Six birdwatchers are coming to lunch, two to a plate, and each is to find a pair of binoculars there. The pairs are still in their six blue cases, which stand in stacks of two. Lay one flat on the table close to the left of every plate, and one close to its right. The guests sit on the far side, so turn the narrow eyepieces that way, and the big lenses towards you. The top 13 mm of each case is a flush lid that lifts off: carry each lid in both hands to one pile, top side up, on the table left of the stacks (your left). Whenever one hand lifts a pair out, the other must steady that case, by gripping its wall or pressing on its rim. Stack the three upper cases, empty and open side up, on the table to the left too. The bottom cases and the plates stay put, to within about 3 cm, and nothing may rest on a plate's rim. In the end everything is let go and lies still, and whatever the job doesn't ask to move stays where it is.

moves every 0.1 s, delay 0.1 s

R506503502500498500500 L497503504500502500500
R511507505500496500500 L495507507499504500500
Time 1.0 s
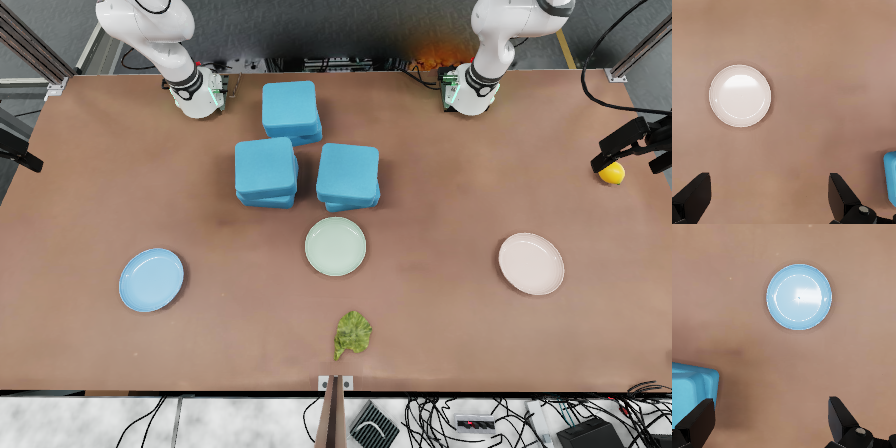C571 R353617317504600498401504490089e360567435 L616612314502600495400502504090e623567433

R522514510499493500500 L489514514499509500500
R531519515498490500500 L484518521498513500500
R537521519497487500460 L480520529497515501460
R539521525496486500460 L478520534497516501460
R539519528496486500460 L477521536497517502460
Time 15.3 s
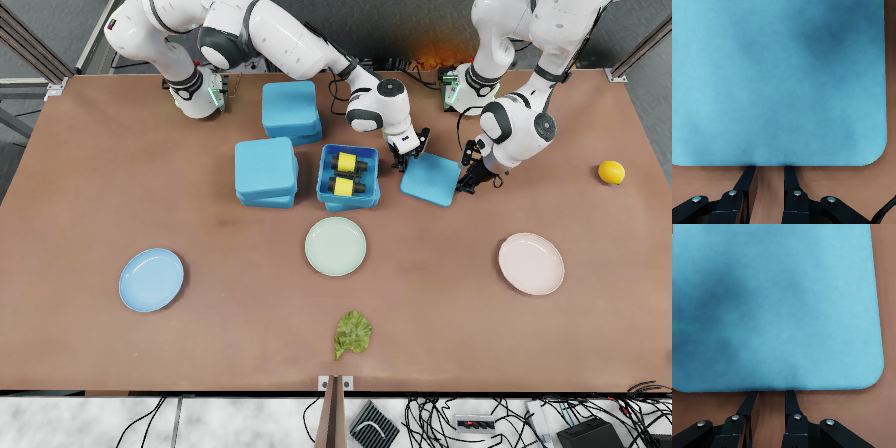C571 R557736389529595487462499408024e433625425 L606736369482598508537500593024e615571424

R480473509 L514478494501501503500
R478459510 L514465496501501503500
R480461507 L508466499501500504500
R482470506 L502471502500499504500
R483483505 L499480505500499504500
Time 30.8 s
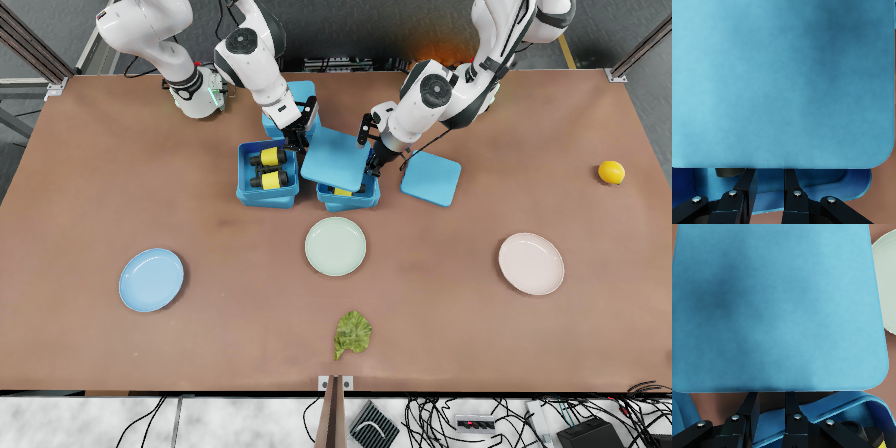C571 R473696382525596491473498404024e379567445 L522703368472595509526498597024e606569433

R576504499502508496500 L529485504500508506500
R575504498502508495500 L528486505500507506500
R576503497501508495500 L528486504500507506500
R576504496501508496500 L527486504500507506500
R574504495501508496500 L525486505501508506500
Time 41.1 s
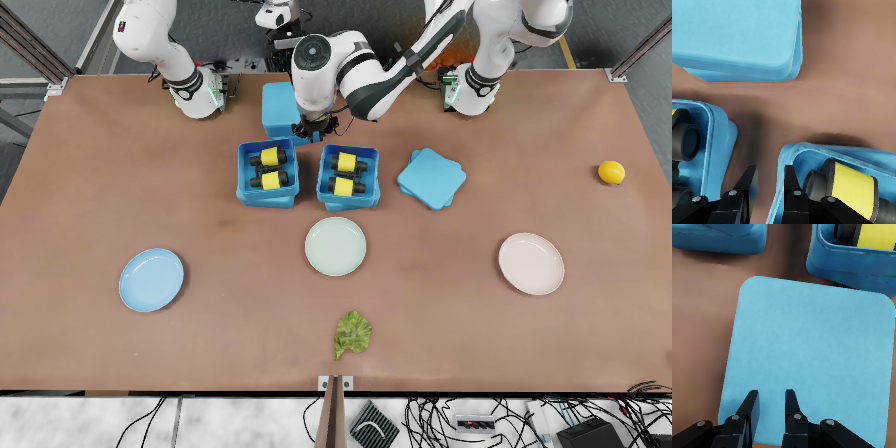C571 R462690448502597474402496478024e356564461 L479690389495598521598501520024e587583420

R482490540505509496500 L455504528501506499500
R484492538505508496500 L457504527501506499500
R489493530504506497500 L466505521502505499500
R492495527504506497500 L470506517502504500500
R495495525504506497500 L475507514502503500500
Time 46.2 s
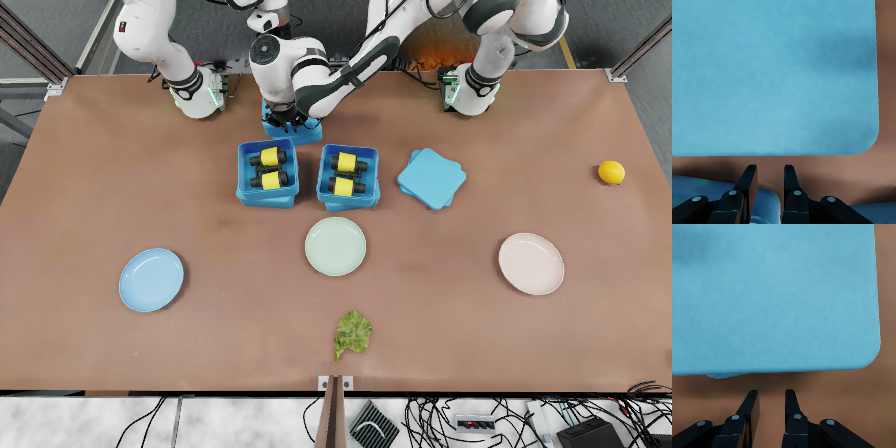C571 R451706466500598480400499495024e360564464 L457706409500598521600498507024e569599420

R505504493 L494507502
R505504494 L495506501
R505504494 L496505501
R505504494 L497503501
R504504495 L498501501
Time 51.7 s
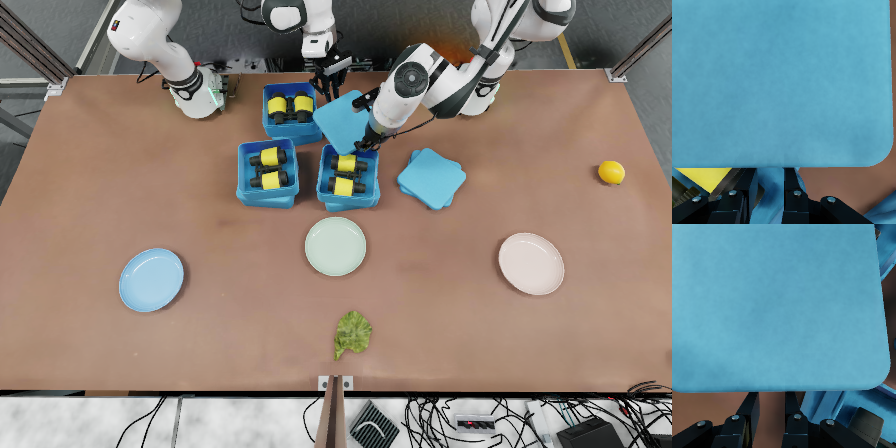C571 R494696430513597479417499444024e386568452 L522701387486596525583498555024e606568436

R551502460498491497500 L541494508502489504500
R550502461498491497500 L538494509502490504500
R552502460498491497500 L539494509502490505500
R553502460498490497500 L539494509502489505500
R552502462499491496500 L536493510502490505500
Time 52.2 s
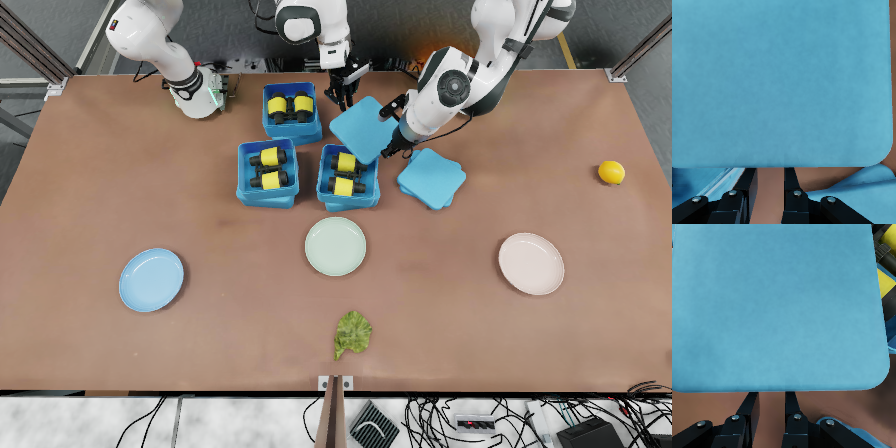C571 R506696421516596479425498434024e394571448 L539701382481595524576498565024e611566442

R554502462499491496500 L536493510502490505500
R556502463500491496500 L536492510502489505500
R555502465500492496500 L533493512503490505500
R558502466501491496500 L534492512503490506500
R559502467501491496500 L533492513503490506500
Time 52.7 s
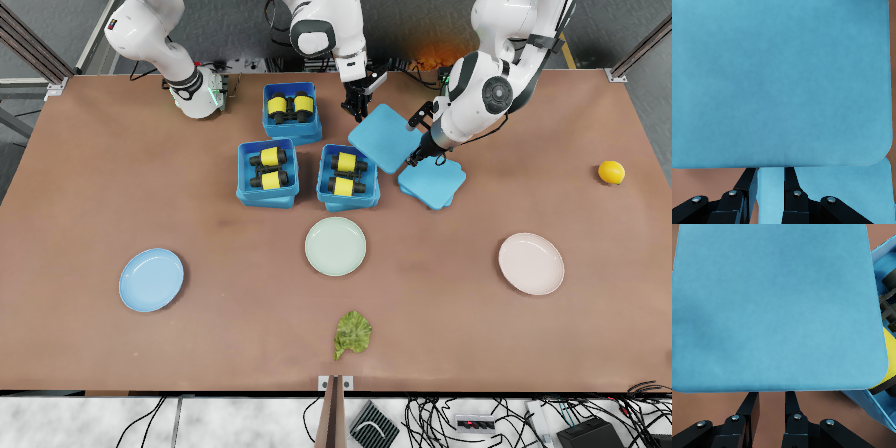C571 R518695410520596479435497424024e401576442 L557702376477595521566499575024e614564447

R557502469501492496500 L530492514503490507500
R559503470501492496500 L530491514503490507500
R561504470502491496500 L530491514503490507500
R559504473502492496500 L526491515503490507500
R560509473502492496500 L526496514503490507500
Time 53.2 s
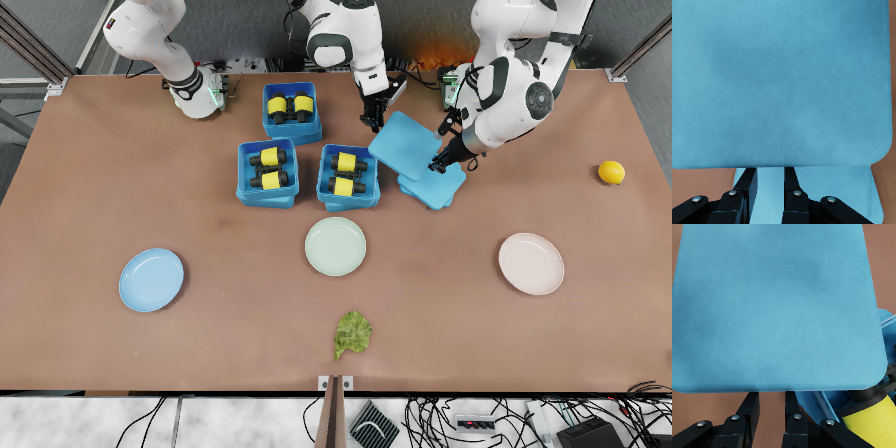C571 R531695400523595480446496416024e409583435 L574702371473594519555499583024e617564449

R560514474502492495500 L526500514503490508500
R556516479503493495500 L519502515503492508500
R555523481503494495500 L516510514503493508500
R554529483503495495500 L513518512502493508500
R551529487503496494500 L507521511502494508500
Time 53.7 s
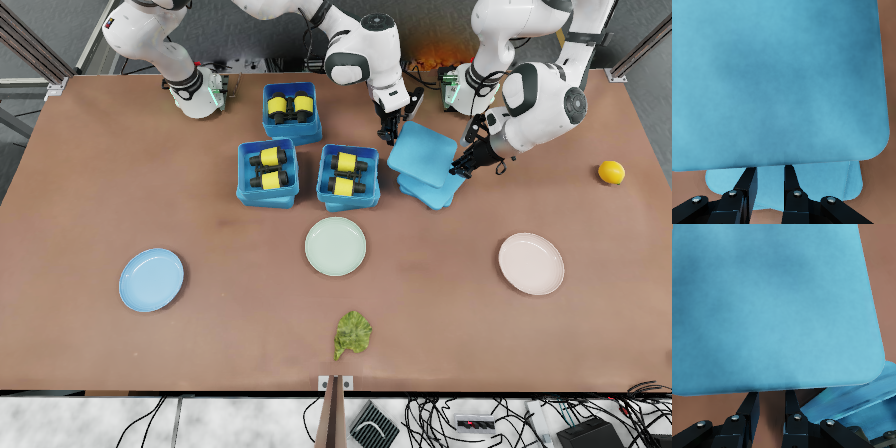C571 R542699390525595483456495411024e417594429 L589705369469594517545499589024e620564448

R550532489503497493500 L505528510502495507500
R549534491503498493500 L503533509503496507500
R548535492502498493500 L502537508503497507500
R548536493502498493500 L502539507503497506500
R544534496502498493500 L499536506503497506500
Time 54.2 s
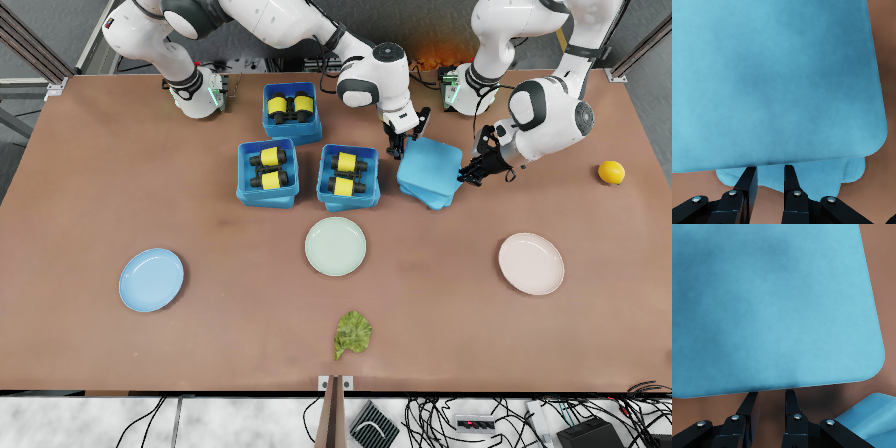C571 R549711385525596485460496408024e424606424 L598715368466593515540500592024e622565439

R541532498502499493500 L496533505502497506500
R536527502501500493500 L491528506502498506500
R533523505501500492500 L488524507502499505500
R531519507501500492500 L487520509502499505500
R530517508500500492500 L486519509501500504500
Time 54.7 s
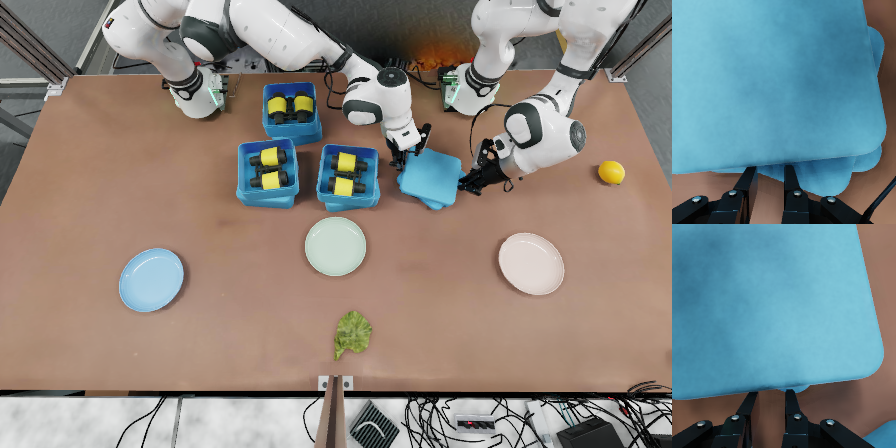C571 R552723382525596487462497407024e429617422 L602727366464592515538500592024e623569426

R526515509500501493500 L490515508501500504500
R522515511500501493500 L494512506501500504500
R515512513500501493500 L501508504501499504500
R508511515500501494500 L507507503501499504500
R500505517500501495500 L512503503502499503500
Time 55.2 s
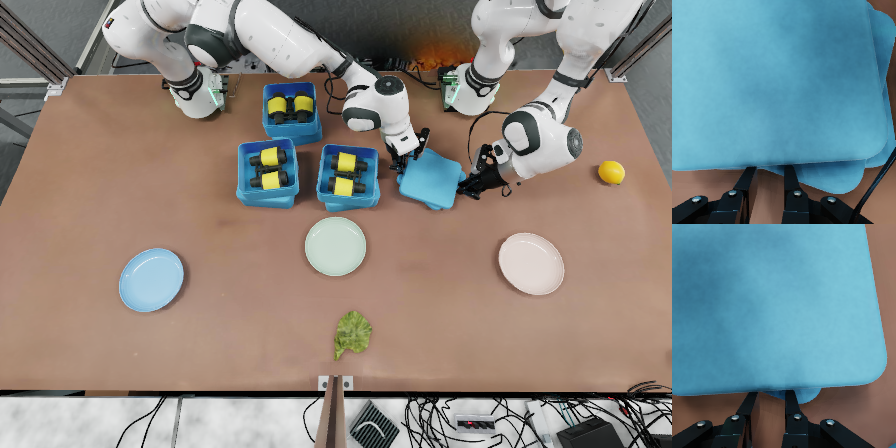C571 R554728382528595487463499407024e429620421 L603731364463592515539500592024e624571422

R493499520500501497500 L516498501501498503500
R489484521 L517483500
R485469523 L519469498
R485472522 L517470498
R486481523 L514474499
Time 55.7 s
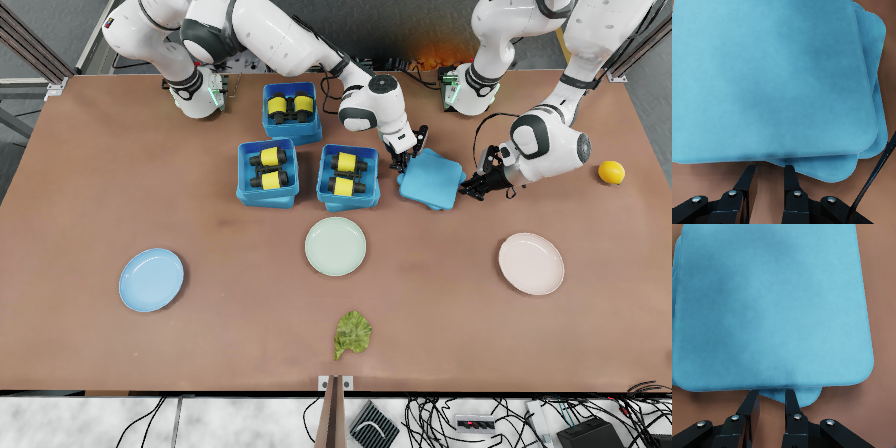C571 R554724382533593486463499407024e428617421 L605729364461590518540499592024e625572421

R487495523502502502500 L510481502498497499500
R488505523503502502500 L509487505499497499500
R491508523503502502500 L509491506
R493507522503502502500 L509492506
R495503519502502501500 L508492506
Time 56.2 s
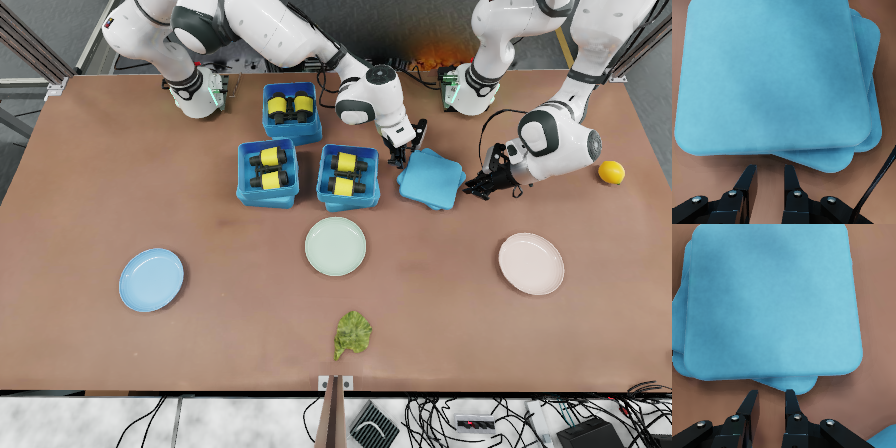C571 R552721384532594486463499407024e426612422 L607725363460590517539500592024e625570424

R497499513 L504493505
R499497507 L501494504
R500498502 L499497502
L498500500
R501501497 L498502499
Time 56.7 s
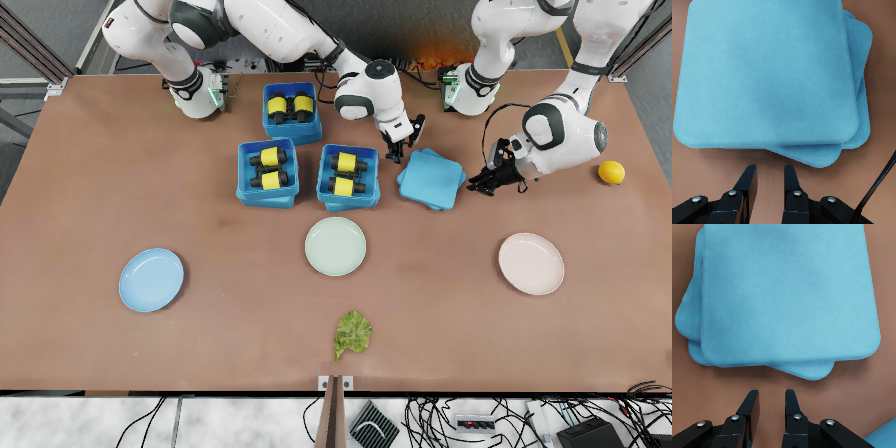C571 R550720388531594487462500408024e426610423 L609723364460590516537500593024e625569428

R501502497 L499503498
R501502497 L500503498
R501502497 L501503498
R502502498 L501503498
R502502499 L501503498
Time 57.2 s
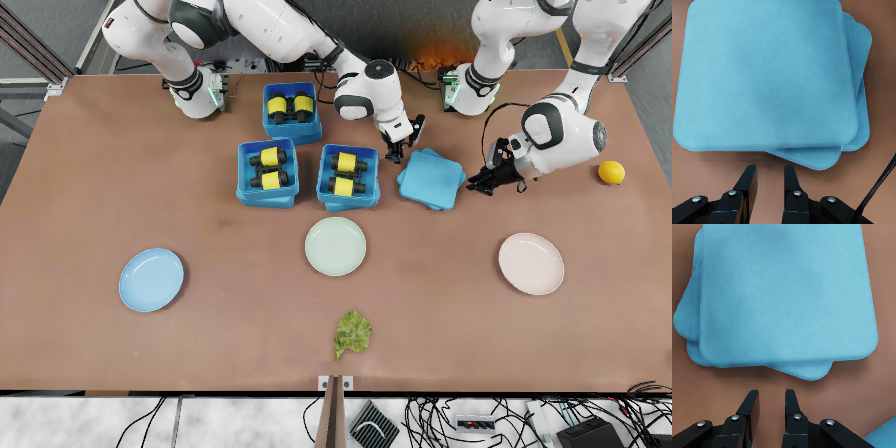C571 R550720388531594487462500408024e426610423 L608722364461591516537500593024e625568429

R502502500 L500503498
R502501500 L500503498
R499496497500499501500 L497502493500497498500
R497490494 L493501487499494497500
R490478487500497504500 L485498476499488494500
R485467480500496506500 L477496468498484491500
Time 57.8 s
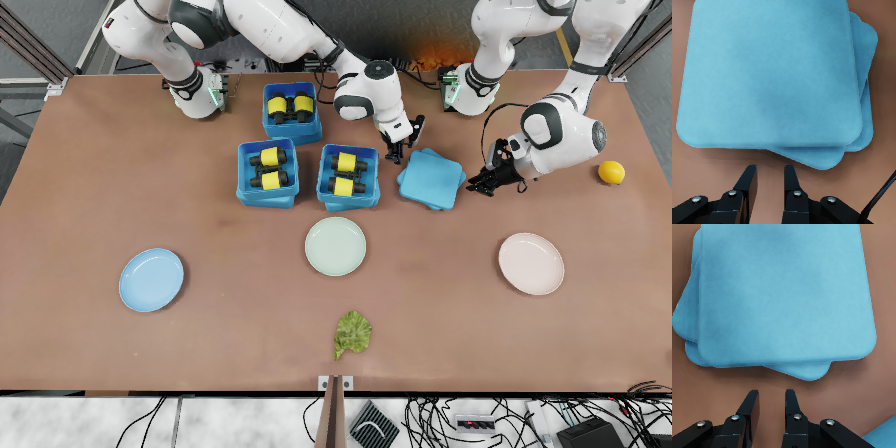C571 R550720387531594486461499408024e425609423 L608722363462591514534499594024e624568428

R479458476500495507538 L471494462498481490506
R477454477500494508538 L469493461497480489506
R476458482501494507537 L469493461498479490506
R476463486502494507524 L470493462498478490500
R477471489503494506511 L470493463499478490500
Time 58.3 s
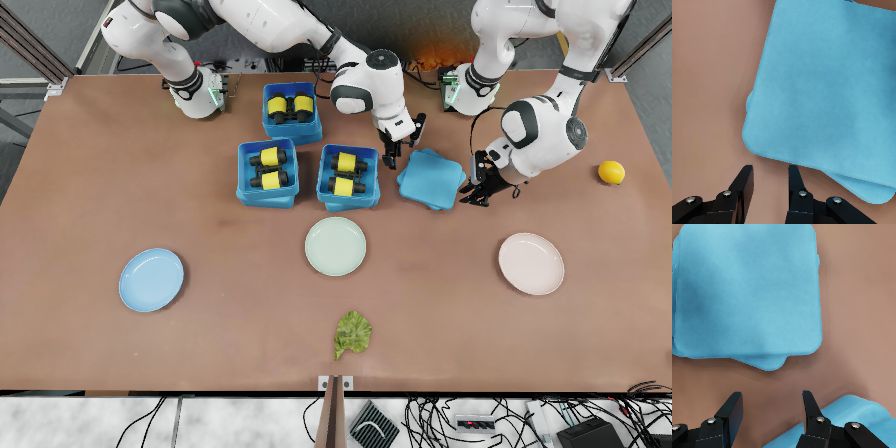C571 R543707377525595484464493407056e421603422 L598719351473596504509499600030e620569428

R476476491503494506500 L469494463500478490500
R475480492504494506500 L468493463500478490500
R473481494504494506500 L468493463501478490500
R472481495504495505500 L468492464501478490500
R471481497504495505500 L467492467503478491500
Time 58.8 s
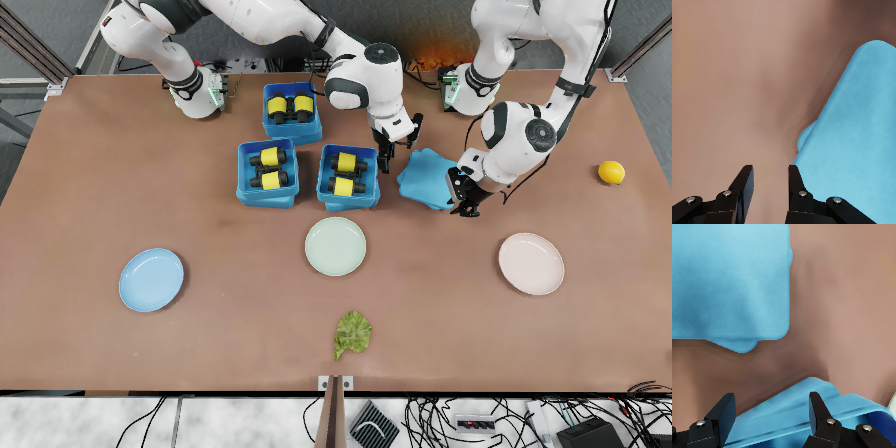C571 R536700370519597483468489406062e417599421 L586715339487599498481500598030e616570426

R468482499504495505500 L466491470504478491500
R467483501504494505500 L465490472505478491500
R465483502505494505500 L464490474505478490500
R464484503505494505500 L462489477506478490500
R464485504505494505500 L461489481506478490500
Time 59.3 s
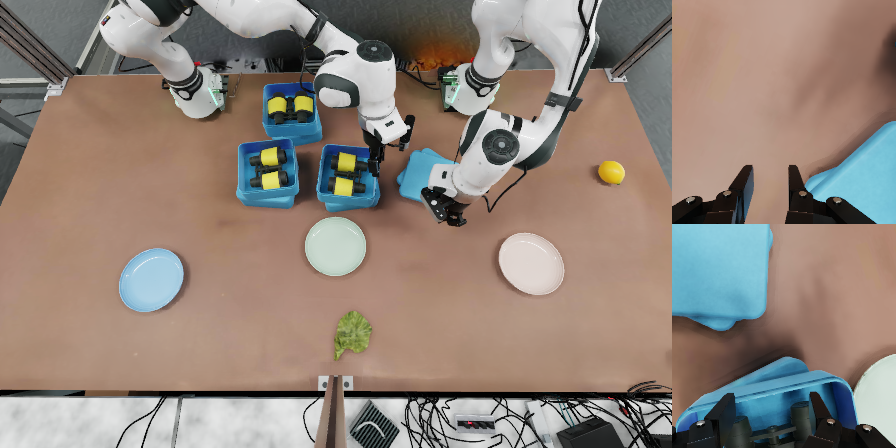C571 R527695364514597482472487405062e412594420 L573710331500600500454500589030e609574421

R464485505504495505500 L460489484507478491500
R463487507504495505500 L460489488507478491500
R463487508504495505500 L459489491508478491500
R462488508504494505500 L459489496508478491500
R461489508504494505500 L459489500509479492500
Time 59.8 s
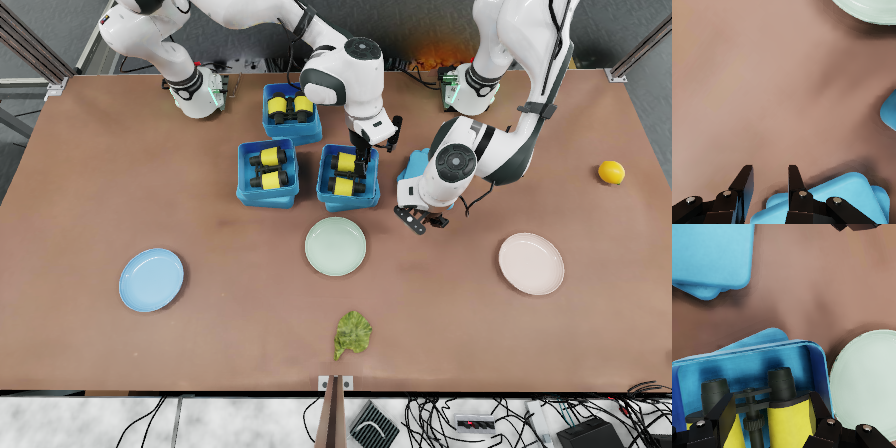C571 R516692361509598482476484404062e407589421 L558705329510599510430500572030e600580415

R461491509504494505500 L459489506510479493500
R461493510504495504500 L458489511510478495500
R462497512503495504500 L456490516511477497500
R463500512503495504500 L455491520512477498500
R465503512503494504500 L456493524513477499500
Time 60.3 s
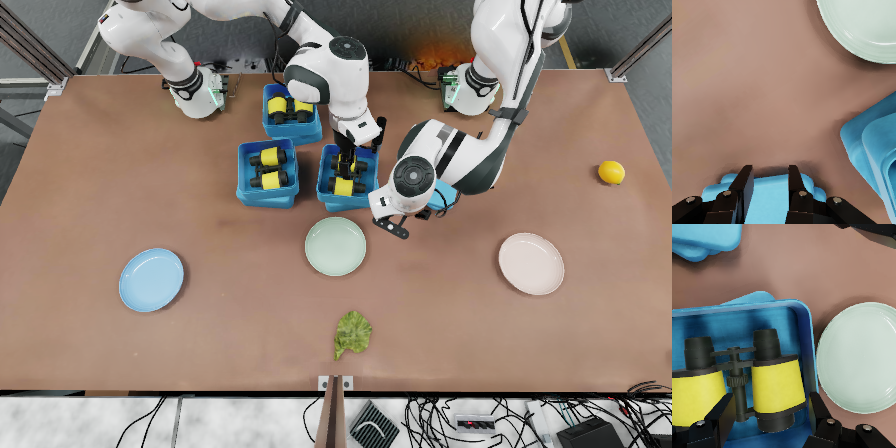C571 R503692361504598482480483404062e402584423 L545700333517596523413503550030e592587410

R468505511502494503500 L458495525512479499500
R476503509502495502500 L467498519510484501500
R479502507501495502500 L471499518509486502500
R481500506501495502500 L474499517509487503500
R483499504500495501500 L476498517508488503500
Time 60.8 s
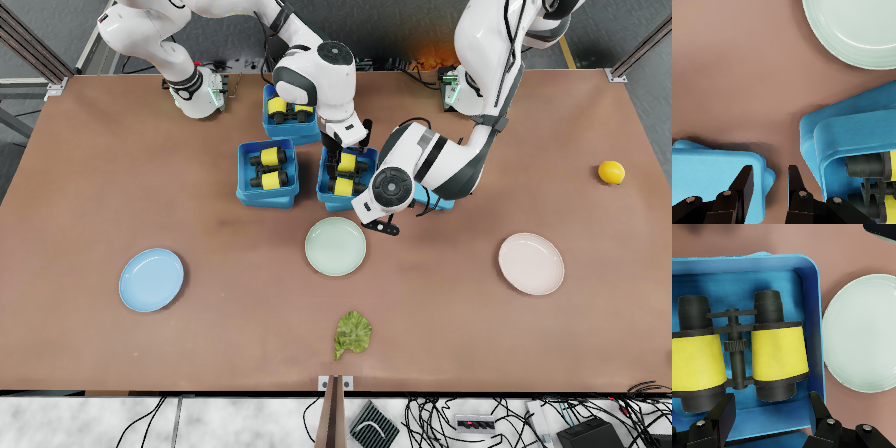C571 R494695363499599483483483403062e398581425 L535699341514593535404504529030e588592408

R484499503500495501500 L477497516508490503500
R486498502500496501500 L478497514507492503500
R489496502500496501500 L481497511506494503500
R491495502500496500500 L482498510506494504500
R491495502500496500500 L482498510506494504500
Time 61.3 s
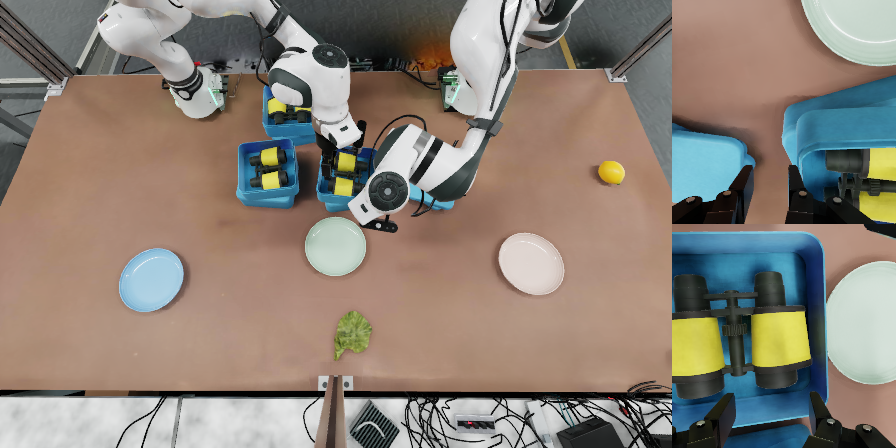C571 R491697363498599483484483403062e397580425 L531699345512591540402504520030e587593407

R490496501500496500500 L482497511506494504500
R489496501500496501500 L482497511506494504500
R490496501500496501500 L483497510506495504500
R493495501500496500500 L484497508505496504500
R495494501500496500500 L486497506504497504500
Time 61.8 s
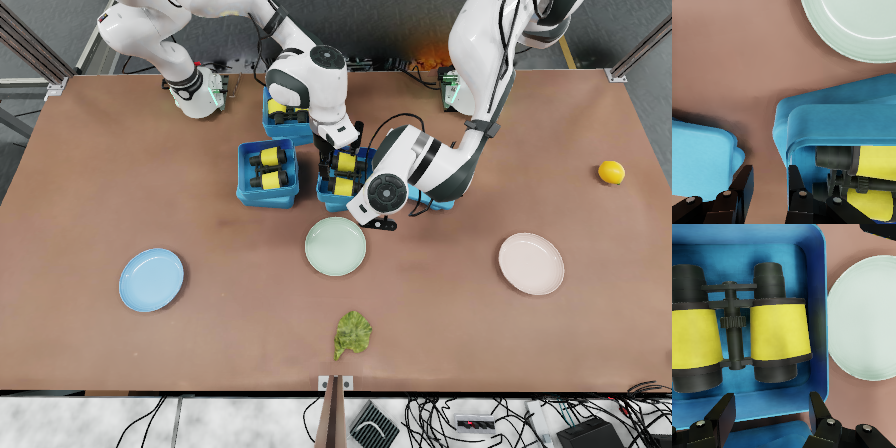C571 R489698363497598483485482403062e397579426 L529699347510590543401504514030e586594407

R495493501500496500500 L487497505504498504500
R496493501500496500500 L487497505504498505500
R496493501500496500500 L488497504504499505500
R496494501 L490497503503499504500
R497495502 L494498501503500503500
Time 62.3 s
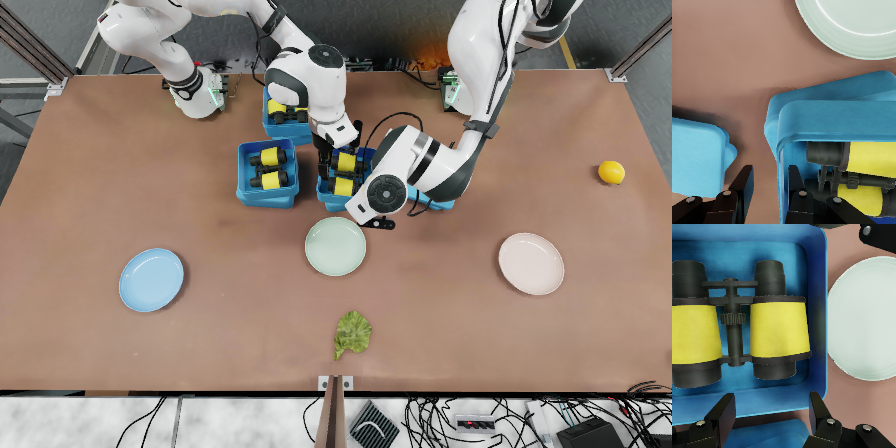C571 R488697363497598482487482403062e396579426 L527699348508589545401502512030e586594407

R499498502 L498499500
R501500503
R502501503
R503502502
R502501501
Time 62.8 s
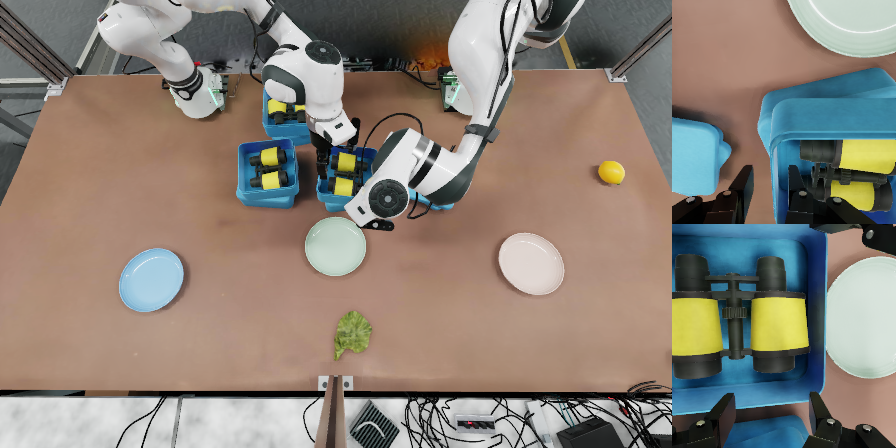C571 R487696364498598482489482402062e395578427 L526699348506588547401500512030e586595406

R502501500
R502501500
R502501500
R502501500
R502501501
R502506500 L501503502
R501511499 L501506503
R501521497 L501512507
R500531495 L501519510
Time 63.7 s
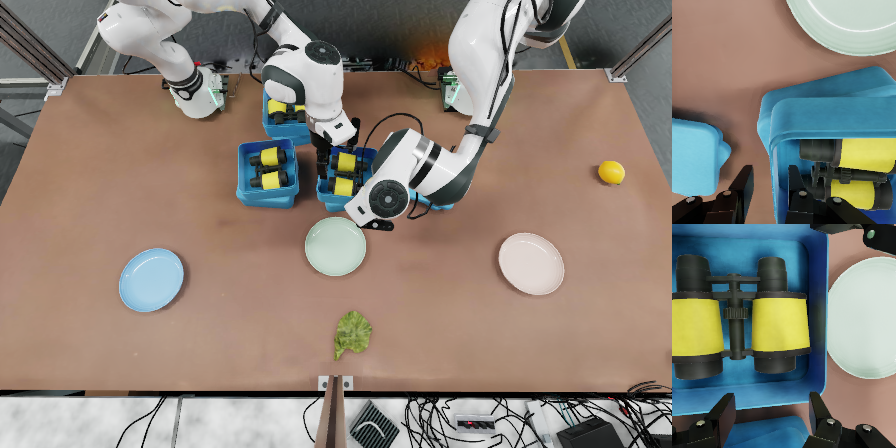C571 R487697364498598482488482402062e395578426 L526699349506588547401499513030e586595406

R501537493 L501524512
R501538491 L501525511
R502529490 L501519509
R502524490 L501516508
R503519489 L500514507
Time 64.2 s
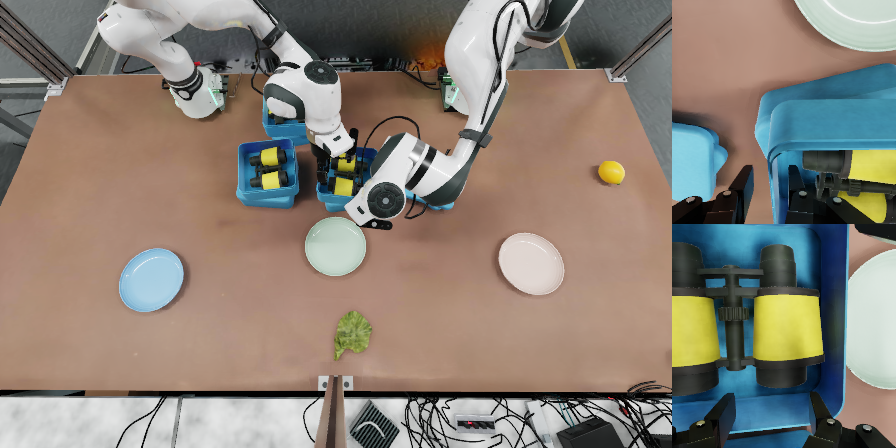C571 R487707364499599485488485402062e397581423 L526705352506587548401500513030e586595406

R503517488497500501500 L500514507
R503514489497501501500 L500511506
R504514489497501502500 L500511506
R505513489497501502500 L500511506
R507514488497501502500 L500512507
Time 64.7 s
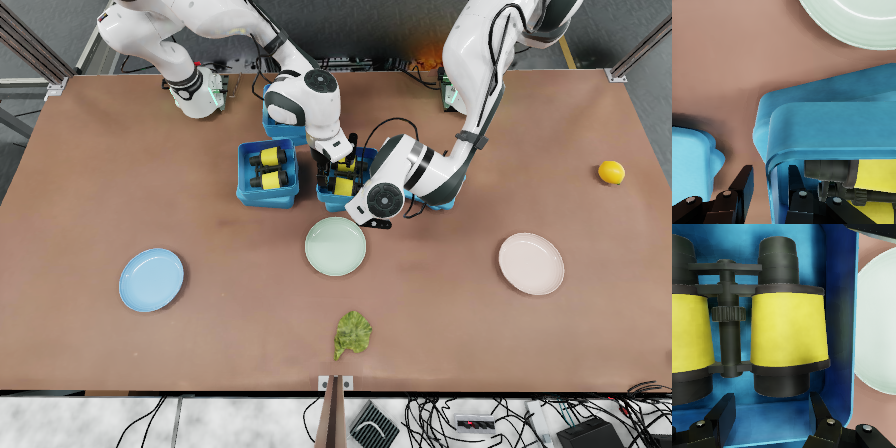C571 R486711363499599486488486402062e399583421 L526708353506587548401500513030e586595406

R508513488497501501500 L500511506
R508513487496501501500 L500509506
R508512488496501501500 L500507504
R507511489496501502500 L500506503
R506509490497501502500 L500505503
